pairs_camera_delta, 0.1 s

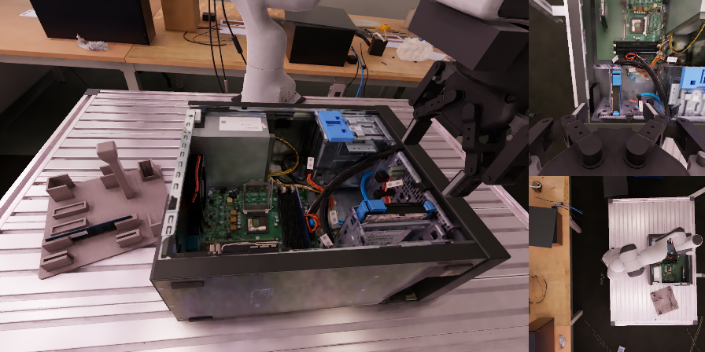R 204 -16 305, -8 69 72, -10 -72 68, 85. Camera 445, 9 -68 -72

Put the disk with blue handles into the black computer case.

done
